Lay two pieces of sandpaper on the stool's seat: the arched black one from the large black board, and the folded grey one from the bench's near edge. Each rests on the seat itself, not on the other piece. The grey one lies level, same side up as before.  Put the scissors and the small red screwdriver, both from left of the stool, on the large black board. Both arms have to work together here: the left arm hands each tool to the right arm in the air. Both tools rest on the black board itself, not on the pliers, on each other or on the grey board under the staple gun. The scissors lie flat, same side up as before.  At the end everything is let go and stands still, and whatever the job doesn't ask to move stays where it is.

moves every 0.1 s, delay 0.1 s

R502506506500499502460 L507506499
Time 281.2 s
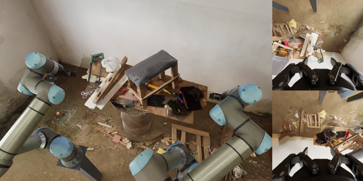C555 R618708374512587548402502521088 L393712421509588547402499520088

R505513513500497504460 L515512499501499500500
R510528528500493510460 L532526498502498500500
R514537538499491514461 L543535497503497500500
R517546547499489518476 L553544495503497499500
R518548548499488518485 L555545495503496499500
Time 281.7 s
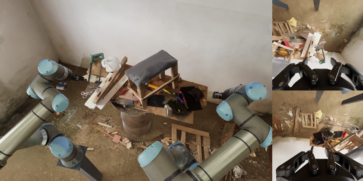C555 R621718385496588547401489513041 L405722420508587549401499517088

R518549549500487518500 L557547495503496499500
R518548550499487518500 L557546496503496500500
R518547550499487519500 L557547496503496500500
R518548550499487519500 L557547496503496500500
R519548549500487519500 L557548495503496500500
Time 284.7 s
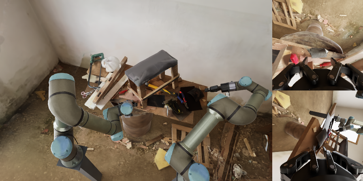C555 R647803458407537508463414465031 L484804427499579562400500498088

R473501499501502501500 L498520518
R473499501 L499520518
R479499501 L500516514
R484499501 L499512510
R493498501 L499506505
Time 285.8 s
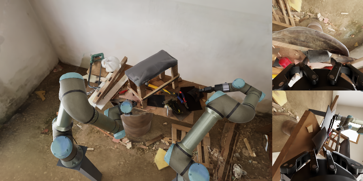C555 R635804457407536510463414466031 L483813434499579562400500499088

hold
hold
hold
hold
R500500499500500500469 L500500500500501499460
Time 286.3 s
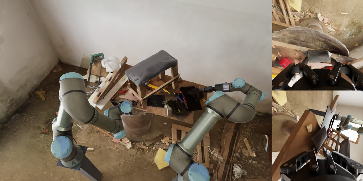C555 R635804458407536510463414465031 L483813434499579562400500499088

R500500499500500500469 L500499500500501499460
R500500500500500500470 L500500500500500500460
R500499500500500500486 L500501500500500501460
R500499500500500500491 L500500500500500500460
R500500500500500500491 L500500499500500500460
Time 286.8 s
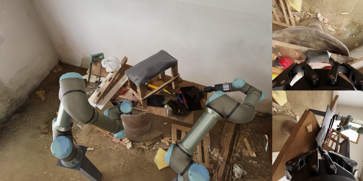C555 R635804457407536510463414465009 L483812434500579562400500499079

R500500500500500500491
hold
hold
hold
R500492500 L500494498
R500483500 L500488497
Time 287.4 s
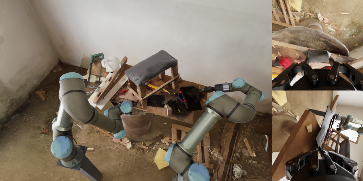C555 R635804457407536510463414466009 L483812434499579562400500499078

R500471501 L492473495
R500465501500501500491 L485464493
R497452502499506499491 L478448492501502499490
R495443502497511498491 L478441492500503499490
R492434503496517498491 L483433494500507499490
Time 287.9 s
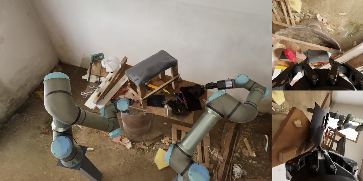C555 R634788458408536514461414468009 L477797431500579562400500500078

R491430504496519498491 L489433496499509499490
R490428504496520497492 L495431499499512498490
R491427504496520497491 L499430501499512498490
R491428503495521497491 L501429501499513498490
R491428503496521498491 L501430501500513498490
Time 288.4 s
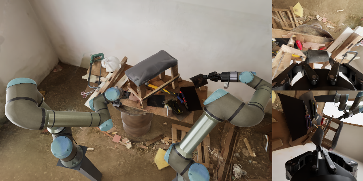C555 R630756460418542538450414487009 L474767429512580559401502517078

R488429504496521498491 L501430501499513498490
R485429505496521498491 L501430501499513498490
R473434508496523499491 L505430504499514498490
R465439511497525500491 L508431507499514498490
R449455514500525502492 L521444518499513498490
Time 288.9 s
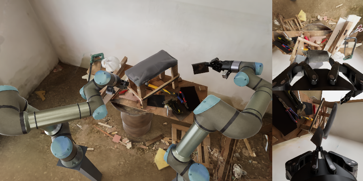C555 R623724462437547561447416511009 L475735430526580554407505537078

R441466516501524503491 L530456527499512498490
R432487518503522505491 L543480538500510499490
R431497519504520505491 L548493543500508499490
R430509519505518506491 L551507545500505499490
R430512519505516506491 L551510546500504499490
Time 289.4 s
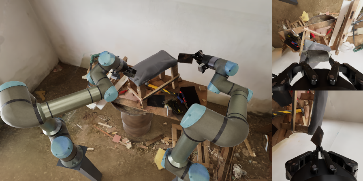C555 R595713470461542582459412524009 L492722444536580547415507552078

R431517519505516506491 L550512544500504499490
R432517519505516505491 L549512544500504500490
R441515517504514505491 L542510538500503500490
R449514515503511504491 L536509533500502500490
R465510510502508503491 L524506522
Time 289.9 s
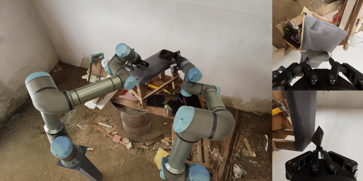C555 R566718478479532592472407526009 L513727463539580545418508557078

R475507507502506502491 L516504516500502499490
R489504503 L507502507
R495503502 L503501504
R499502501 L500500502
R499502501
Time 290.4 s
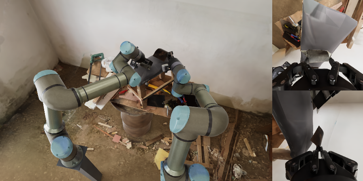C555 R557720480485529594476406525009 L519729468541580544420509559078

R499502501
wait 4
R500507500 L500506500
R500514500 L500513500
R500520499 L500519500
R500521499 L500521500
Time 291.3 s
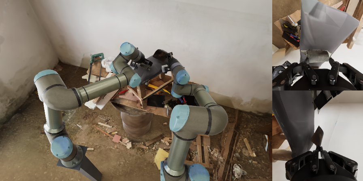C555 R557723480485529594476406525009 L519730468541580544420509559078

R500517499 L499517499
R500513500 L499514499
R500507500 L499507499
R500504500 L500504500
hold
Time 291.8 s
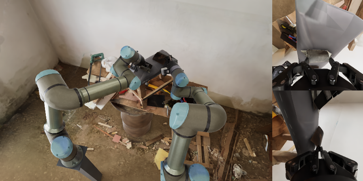C555 R557729480485529594476406525009 L519737468541580544420509559078

hold
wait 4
R500500500500499500523 L500500500500499501514
R500499500500499500523 L500500500500499501510
R500500500500500500523 L500500499500500500510
R501500500500501500511 L501500499500501500508
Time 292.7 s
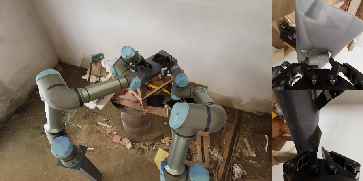C555 R557729480484529594476406525026 L518737469540580544419508558084

hold
L499498501
R501498493 L497492497
R503497486 L494486493
R505494477 L483477487
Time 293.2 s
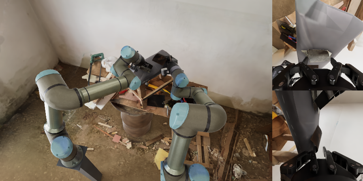C555 R557730479484530594476406526031 L518736468540580544419508559088

R506494473 L476474484
R506493469500498498500 L456478483499503502500
R506493466500497497500 L442486485498505503500
R503493460499489491500 L429493486498507504500
R501494454499483486500 L428495487498507504500
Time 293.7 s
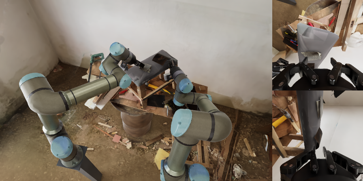C555 R559728465482531593473407525031 L501728461540582541422507562088

R500494452498476481500 L426500488498507504500
R499495453498475480500 L427504489498507504500
R499495455498473479500 L428512490498507504500
R499496455498473479500 L429518491498507504500
R499496455498473478500 L431526493498506504460
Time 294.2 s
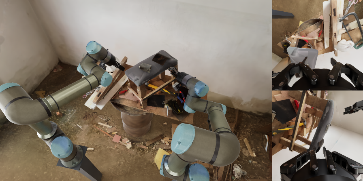C555 R559726444459543581440421511031 L468730456539586534429504570088

R499496455499473478500 L433531495498505504460
R498497456499473478500 L436537496498505504460
R498497456499473479500 L438539497499505503468
R495501456499472479500 L439541497499505503483
R494505456500472479500 L439541497499505503494
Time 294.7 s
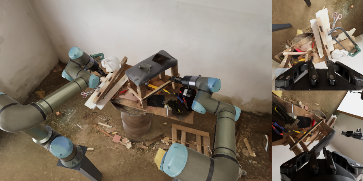C555 R558726423446561558418446481031 L438746454536589528434502575044

R490512457501471479500 L439542497498505503500
R486516458502470479500 L440543497498505503500
R479524460503468479511 L440543498498505503500
R475530461503468480511 L439543497498505504500
R469540466504468483511 L441544498498505503500
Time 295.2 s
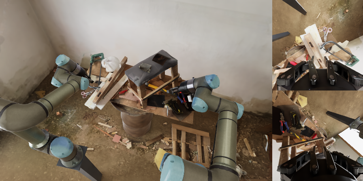C555 R552734404448578533424474441037 L410765452534591523440501580041

R465546470505469485500 L443546498499505503500
R463549475506470486500 L457553501499504502500
R465548477505472487500 L469558503499503503500
R471541481504476489500 L489556506
R475534484503480492500 L498551507
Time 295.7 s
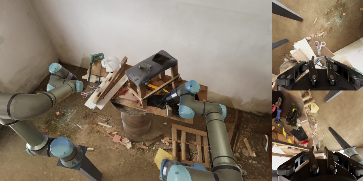C555 R536755391455588516456495410042 L389788453531593520445500584041

R483523490503487494500 L506537506
R488516493502491496500 L506526504
R495507497501496498500 L504511502
R498503498 L502505500
hold
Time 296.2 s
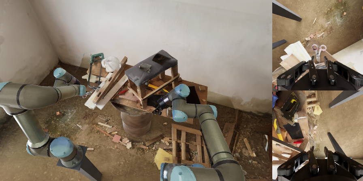C555 R530763387459591512472500404042 L391801455530593519446500584041

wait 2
L504509501
L506518502
L509525504
L508526504
L507521504
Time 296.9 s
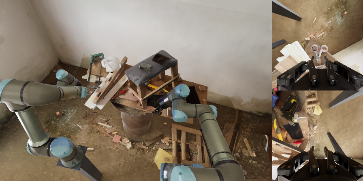C555 R530763387459591512473500404042 L392806456530593519446500584041

L505516502
L503508501
L501504500
hold
hold
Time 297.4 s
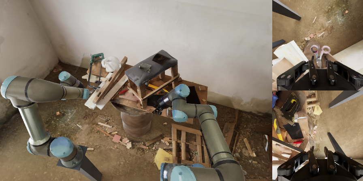C555 R530763387459591512473500404042 L394812457530593519446500584041

hold
L500500500500500500460
L500500500500500500460
L500500500500500500460
L500500500500500500473
L500500500500500500478
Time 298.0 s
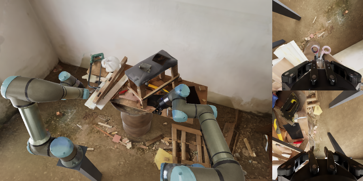C555 R530763387459591512473500404042 L394812457530593519446500584023

L500500500500500500478
L500500500500500500478
hold
L495499495
L490498490499500501490
L480498482
L475498479
L471499475
L471498475
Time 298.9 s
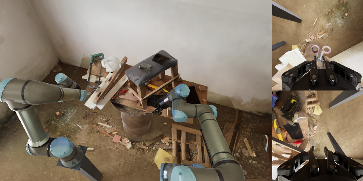C555 R530763387459591512473500404042 L387812450529594518446501584023

L474494476
L476489477
L490470481
L502453485
L521439485500503500490
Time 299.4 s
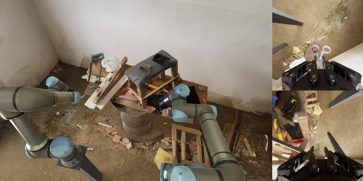C555 R530763387459591512473500404042 L378806440529594518446501584023

L531437482500505500490
L549450478501511500490
L559465475501514499490
L568480472501518499490
L569485472500519499490
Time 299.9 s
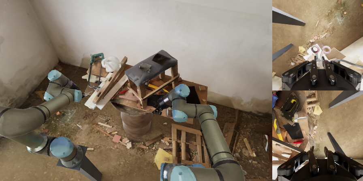C555 R530763387459591512473500404042 L397784430532594514458501591023

L570488472500520499490
L570488472500520499490
L570488471500520499490
L570488471500519500490
L571488473500519499490
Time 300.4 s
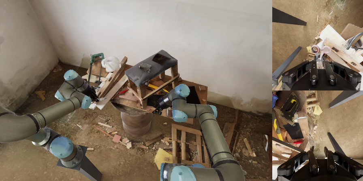C555 R530763387459591512473500404042 L429779418536593503489501599023

L571488473501518499490
L572490475500517499490
L573492475500516500490
L573494478500515500490
L572496478500515500490
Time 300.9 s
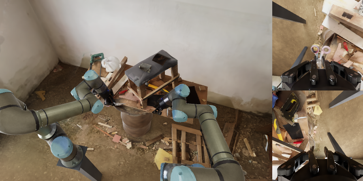C555 R530763387459591512473500404042 L459775407536593494514501599023

L573497480500513499490
L574498481500512499490
L574499481500511499490
L574499481500512500490
L565499483500511500490
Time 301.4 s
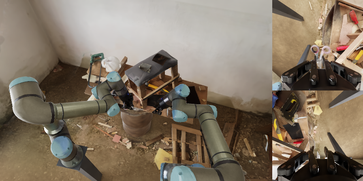C555 R530763387459591512473500404042 L496774397535593486536501593023

L556499486500509500490
L538500490500506500490
L527500493500504500490
L512499496
L505499498
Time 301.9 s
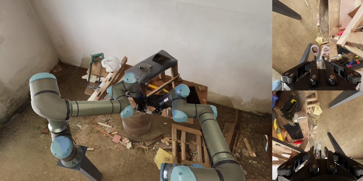C555 R530763387459591512473500404042 L516774393533593482546501589023

hold
hold
R497506501
R493511501500501500500
R489519502501502500500
R487523502
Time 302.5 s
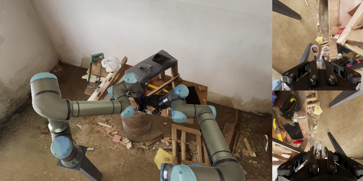C555 R529765388459591513472501404042 L516774392533593482547501588023

R489523502
R491519502
R494514501
R494511501
R497506500
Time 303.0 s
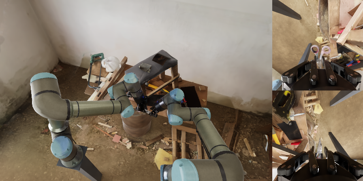C555 R525774389459590514471501404042 L517774392533593482547501588023

R498503500
R500501499500500499460
R500501499500500499460
R499501499500500500460
R499501499500500500475
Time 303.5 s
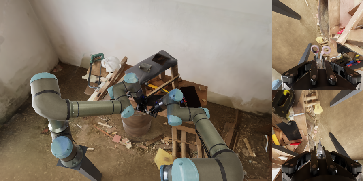C555 R524775389460591514471502404023 L516774392533593482547501588023

R499500500500500500481
R499500500500500500481
R499500500500500500481
hold
L501499501500500499519
L501499501500500499519
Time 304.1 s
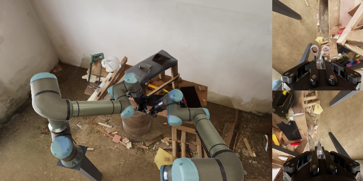C555 R524775389460591514470502405020 L516774392532593482547501588023

L501499500500500500519
L499501500500500501512
L499500501
hold
L497492502
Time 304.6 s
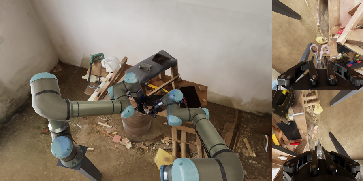C555 R524775389460591514470502404020 L517774392533593482547501588041

L495485503
R509502498 L486474506500498500500
R517505497 L480469508500497499500
R533508496500503500490 L463475514500490499500
R542510498500505501490 L452485517500484499500
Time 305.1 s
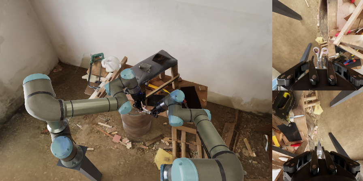C555 R528776388460591514470502405020 L511764394534593483544500590041

R556509506500513501490 L439496521500478499500
R562508513500518502490 L438498521500477499500
R568507519500523502490 L437503526500476499500
R568507520500524502490 L440505530500476499500
R566507525500525501490 L446511539500477499500
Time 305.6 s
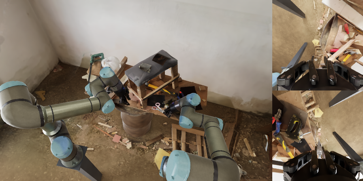C555 R554780393463590523448501415020 L484762404539592496512500599041

R565508528500525501490 L451514544500478499500
R562509535500524502490 L462520552500480499500
R561509539500524502490 L469524555500481499500
R555509545500523502490 L477527559500484500500
R553510548500523501490 L481527560500485500500
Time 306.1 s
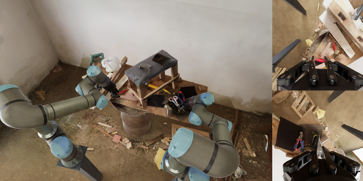C555 R583784408472589536419499441020 L465770426540591509479500598041

R548510553500522502490 L487531558500487500500
R545510555500522502490 L491535554499487499500
R541512556500520502490 L498541545500490499500
R538514555500519501490 L504546538500492500500
R529521545500513501490 L510545524500496500500
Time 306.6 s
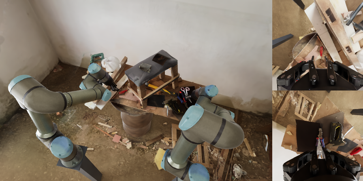C555 R604788433484588544404497471020 L461785450539591517460500592041

R523526535500509500490 L512540517
R513525520500503500490 L509529508
R508519513 L507521505
R503509504 L504510502
R502503502 L502505501
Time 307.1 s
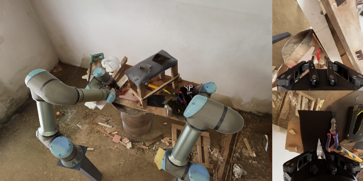C555 R612798446488588545402497481020 L465799456539590518458500591041

hold
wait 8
R499507500 L504508501500499500495
R499514500 L508517503500498500495
R499521500 L511523505500498500495
R498523500 L511524505
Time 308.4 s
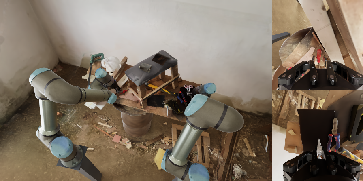C555 R612801446488588546402497481020 L467804457538591518457500590036

R498519500 L509519504
R498515500 L507515503
R499508499 L503506502
R499505499 L501502501
R499502500
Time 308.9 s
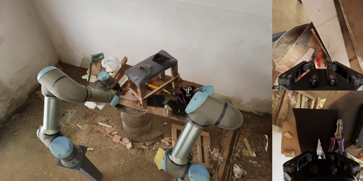C555 R612807446488588546402497481020 L470811458538591518456500590036

hold
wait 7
R500500500500501500517 L500500500500499500464
R500500500500501500517 L500500500500499500464
R500500500500500500517 L500500500500500500464
R500500499500500500509 L500501499500501500478
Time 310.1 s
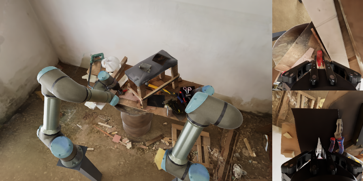C555 R612807446489588546402497482032 L470811459538591519455500590021

L500501499500500500480
L500501500500499500480
L500501500500500500480
hold
hold
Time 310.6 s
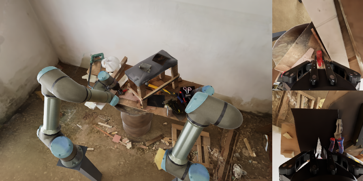C555 R611807446488588545402496482037 L470811459538591519456500590020

hold
hold
R500492498 L497494499
R501485496 L494488497
R500473490500499500500 L480482489
R499467487500498500500 L468480483
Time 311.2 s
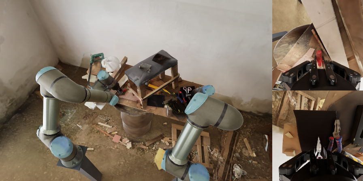C555 R612805445489588546402497482037 L469809458538591518456500590020

R487464474500492500500 L453476472
R477467464500486499500 L447473465
R467469454500481499500 L454466454
R465470453500480499500 L467461449
R462471452500479499500 L490458442500508500490
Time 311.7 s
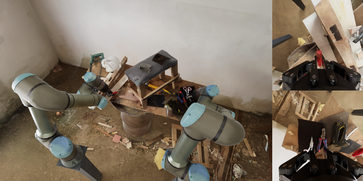C555 R603789430482589543407498465037 L449797442538591518456500590020

R461472452500479499500 L504459439500517501490
R458473455500479499500 L522464439501527501490
R455474457499479499500 L530468441501531500490
R450477461499479499500 L544475446501531500490
R446478463500479499500 L551477450501528500490
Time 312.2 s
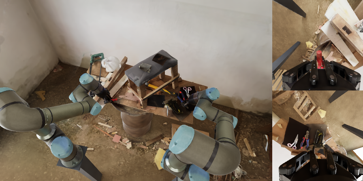C555 R585776409470589534423499436037 L455780416541591506488499599020

R442481468500479499500 L561484459501522501490
R440482471500479499500 L565488466501519500490
R438486476500480499500 L571494474500514500490
R437487479500481499500 L571497478500511500490
R437489482500483499500 L573499481500509500490
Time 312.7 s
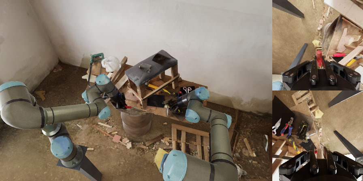C555 R558768395462590523448500415037 L484774399540591493520499598020

R438489484500483499500 L572499482501509500490
R447491487500486499500 L564500484500508500490
R455492489500487499500 L555499486500506500490
R470495492499492499500 L536500490500504501490
R478497494499494500500 L526500493
